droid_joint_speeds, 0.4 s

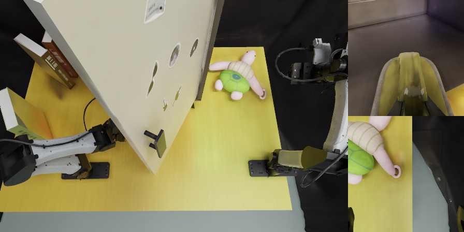R joints -12 77 99 -84 -7 -11, 278 -440 306, 48 2 -88, 1 -100 -2, 98. L joints -62 68 28 21 -37 -11, 250 143 181, 88 -39 -26, -41 -91 -1, 15. Camera -154 16 1014, 37 0 -93, -1 -100 -1

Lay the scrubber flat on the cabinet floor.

[0.00, 0.00, 0.00, 0.00, 0.00, 0.00, 0.00, 0.23, 0.41, 0.25, 0.15, 0.18, 0.05, 1.00]
